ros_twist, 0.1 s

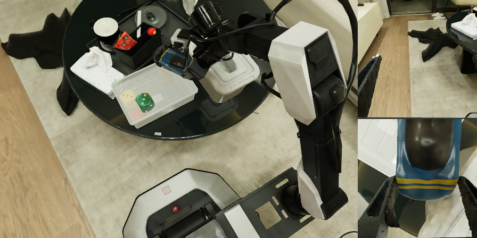R 482 -249 175, 38 23 -90, 54 -84 1, 63. L 123 328 265, 100 1 -2, 1 -100 -3, 101. Camera 162 -23 742, 32 -18 -93, -49 -87 0

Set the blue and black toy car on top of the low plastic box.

right_twist: {linear: {x: 0.041, y: 0.064, z: -0.046}, angular: {x: 0.09, y: -0.08, z: 0.68}}
right_gripper: {position: 0.022}
left_twist: {linear: {x: 0.000, y: 0.000, z: 0.000}, angular: {x: 0.00, y: 0.00, z: 0.00}}
left_gripper: {position: 0.101}
